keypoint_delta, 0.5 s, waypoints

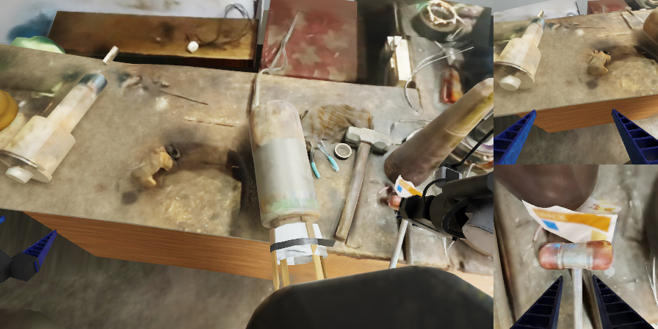R 383 696 216, 0 95 32, 91 13 -39, 43. L -395 526 149, 20 58 79, 97 1 -25, 103. Camera 719, 0 89 46, 100 0 0

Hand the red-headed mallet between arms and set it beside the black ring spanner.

R501502502536507481458496515
